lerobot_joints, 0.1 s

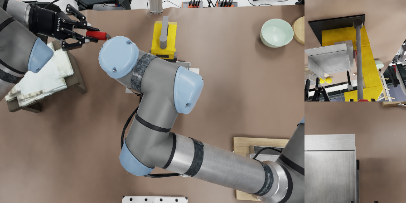R joints 34 -26 86 -122 107 157, 486 -21 216, 2 -21 -98, -99 11 -4, 32. L joints -64 -136 -82 3 -212 -19, 655 171 320, -2 -88 -47, 98 -11 17, 28. Camera 318 -35 833, 23 5 -97, 0 -100 -5
{"right_j1.pos": 34.1, "right_j2.pos": -26.3, "right_j3.pos": 86.2, "right_j4.pos": -122.1, "right_j5.pos": 106.5, "right_j6.pos": 156.8, "right_grip.pos": 36, "left_j1.pos": -64.0, "left_j2.pos": -136.0, "left_j3.pos": -82.0, "left_j4.pos": 2.6, "left_j5.pos": -211.5, "left_j6.pos": -18.7, "left_grip.pos": 32}

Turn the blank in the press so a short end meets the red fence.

{"right_j1.pos": 34.3, "right_j2.pos": -27.7, "right_j3.pos": 83.0, "right_j4.pos": -117.5, "right_j5.pos": 106.6, "right_j6.pos": 156.7, "right_grip.pos": 36, "left_j1.pos": -63.9, "left_j2.pos": -135.9, "left_j3.pos": -81.9, "left_j4.pos": 2.5, "left_j5.pos": -211.5, "left_j6.pos": -18.8, "left_grip.pos": 32}
